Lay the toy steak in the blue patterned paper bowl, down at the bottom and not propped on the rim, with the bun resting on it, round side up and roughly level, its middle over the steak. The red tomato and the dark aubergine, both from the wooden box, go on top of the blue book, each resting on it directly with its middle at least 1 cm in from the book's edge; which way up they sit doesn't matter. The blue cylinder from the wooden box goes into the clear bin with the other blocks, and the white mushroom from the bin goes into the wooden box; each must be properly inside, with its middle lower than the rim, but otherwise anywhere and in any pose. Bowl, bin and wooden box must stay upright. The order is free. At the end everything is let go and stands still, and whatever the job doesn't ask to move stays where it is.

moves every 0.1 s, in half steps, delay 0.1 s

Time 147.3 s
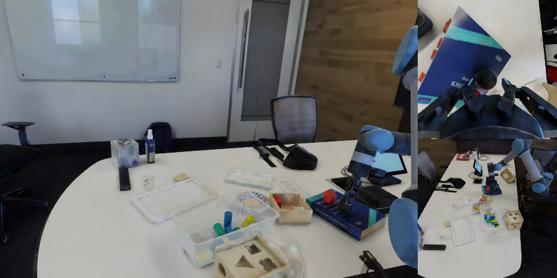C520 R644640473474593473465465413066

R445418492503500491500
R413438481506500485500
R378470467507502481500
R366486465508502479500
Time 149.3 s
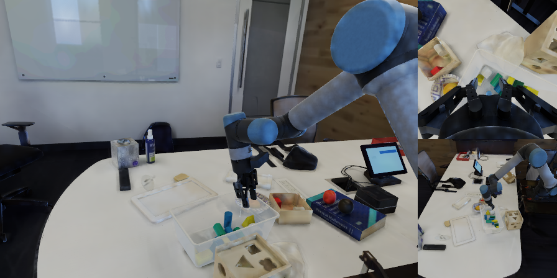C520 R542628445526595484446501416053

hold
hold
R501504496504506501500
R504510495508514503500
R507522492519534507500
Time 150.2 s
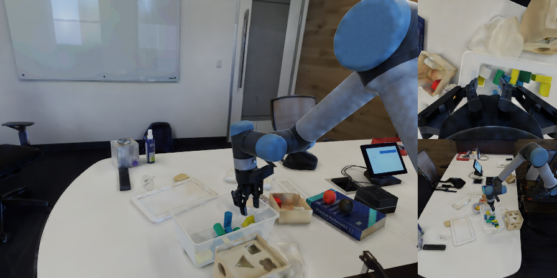C520 R545638443518598499417514446053

R530592494537558497500
R524584498523532496500
R518568498511516498500
R508542501
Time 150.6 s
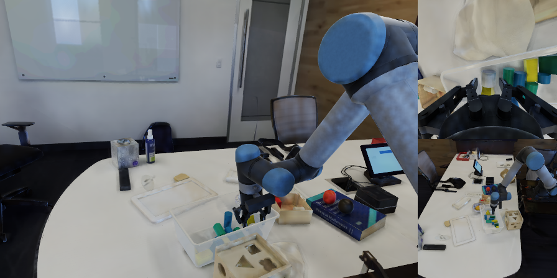C520 R549652443520597511407523472053

R508532501
R504514500
R504510500
R503504499500500500460
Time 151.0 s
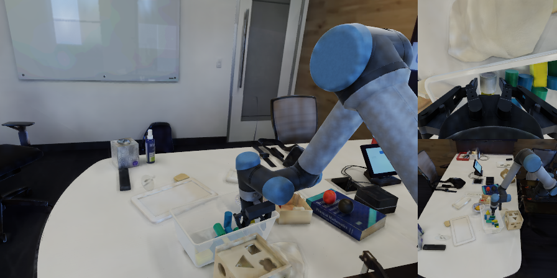C520 R550656443520597511406523473053

R502504501500500500460
R502502501500500500460
R503502499498500499460
R503500499498500499460
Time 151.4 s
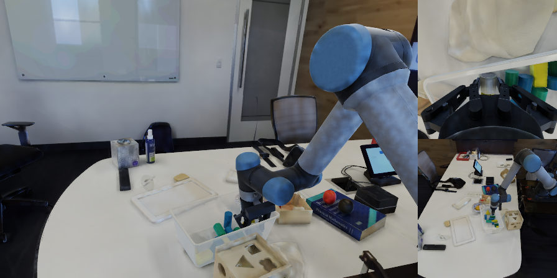C520 R550656443520597511407523473040

R503500499500500500460
hold
hold
hold
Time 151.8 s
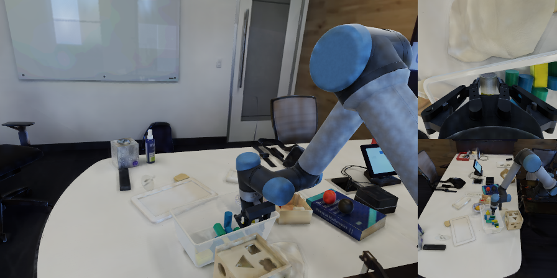C520 R550656443520597511406523473040

hold
R501486498
R501470496
R500430494
R496400492
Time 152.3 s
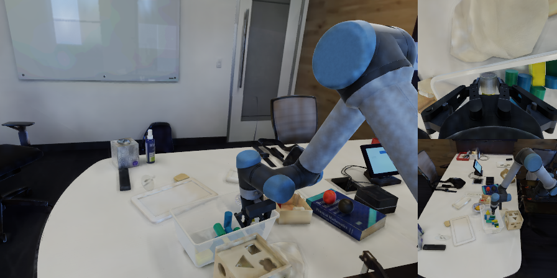C520 R551652442521597511407523473040

R496366492
R498352493
R520368514499496502490
R539396534499494504490
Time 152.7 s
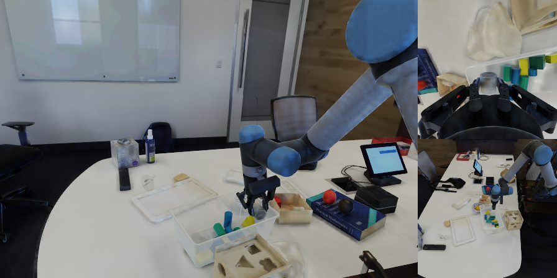C520 R551628441521597511407523472040

R570452569498492506490
R587486588500490506490
R602522604500488506490
R603532607498488506490
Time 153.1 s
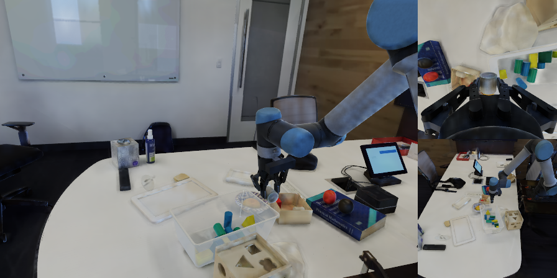C520 R566623456516598511408519466040

R605542607498488506490
R605542607498488506490
R595538595498490506490
R585534587496492505490
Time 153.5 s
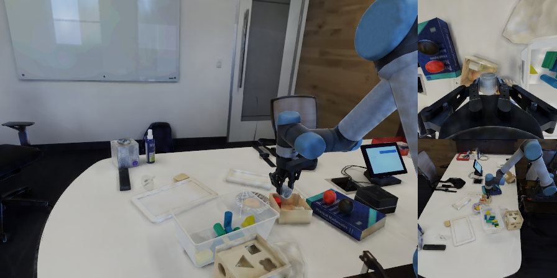C520 R585631474512599510410515459040

R561524561499494504490
R542516543
R517506517
R507502509
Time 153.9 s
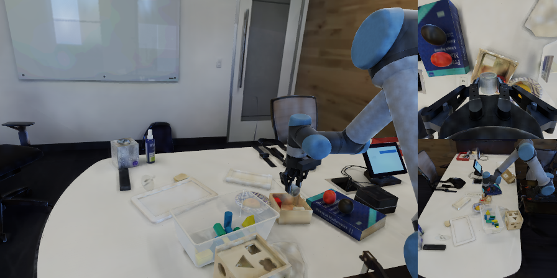C520 R594635483510599510411514457040

hold
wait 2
R500514500
R498528499
R499562497
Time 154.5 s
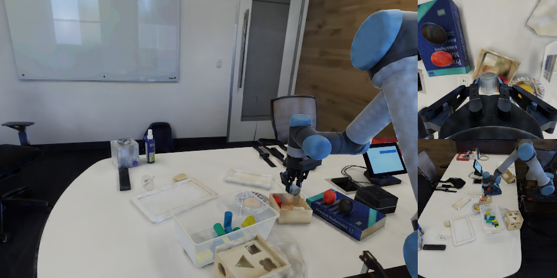C520 R594637483510599510411514457040

R500586496
R500588496
R499570497
R498544499
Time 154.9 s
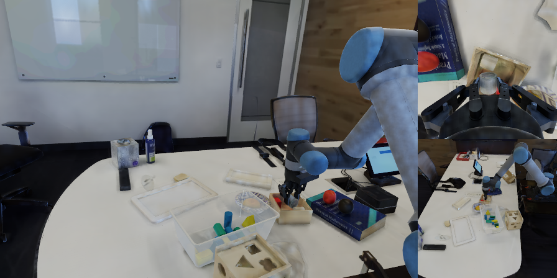C520 R594651483510599510411514457040

R498530499
R498516499
R498510499
R497504501500498500515
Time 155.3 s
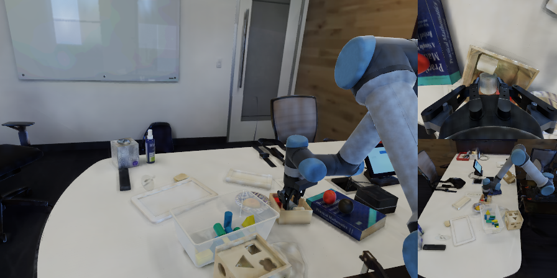C520 R594655483510599510411514457040

R497500501500498500515
R498500499500498500515
R498500499500500500510
hold
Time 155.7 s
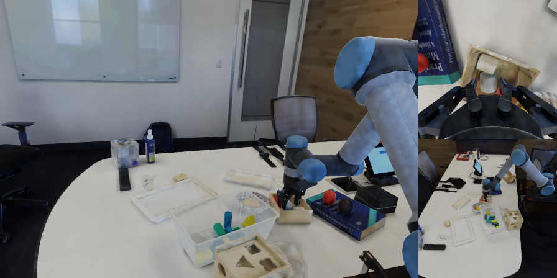C520 R594655483510599510411514456055

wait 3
R500484500
R501470498
R498426499
R498394499
